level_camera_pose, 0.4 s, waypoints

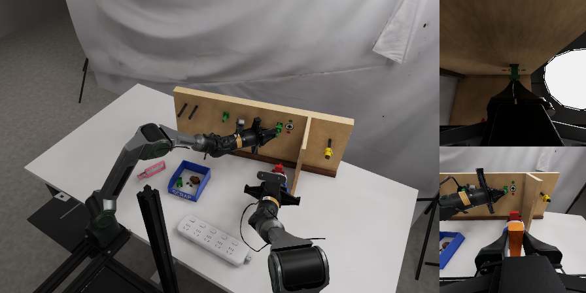R 174 826 671, 28 38 88, 95 -1 -30, 26. L 194 817 899, 95 -1 31, -1 -100 1, 6. Camera 1018, 0 70 71, 100 0 0
R543707418528538588595499470026 L549704475595499531499400501006

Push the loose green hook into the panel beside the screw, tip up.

R543707418528538588595499470000 L549704477595499531499400501000
